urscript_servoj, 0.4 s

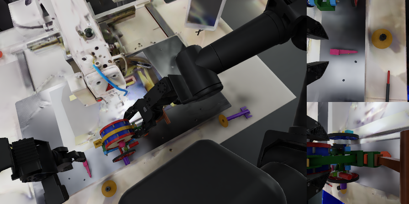R joints 61 -134 -53 -132 98 -24 -7, 311 16 141, 3 64 -77, -100 1 -3, 62. L joints 46 117 30 -124 -20 -32 -51, 308 249 90, -1 -6 -100, -2 100 -6, 45. Camera 137 14 757, 35 -19 -92, -47 -88 0
servoj([1.0613, -2.3307, -0.9239, -2.3044, 1.7059, -0.4256, -0.1271]) # right
rq_move(109) # right
servoj([0.7991, 2.0496, 0.5264, -2.1593, -0.3415, -0.5642, -0.8886]) # left
rq_move(148) # left

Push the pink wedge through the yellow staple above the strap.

rq_move(206) # right
servoj([0.8696, 2.0804, 0.5205, -2.2279, -0.5137, -0.4752, -0.8723]) # left
rq_move(146) # left
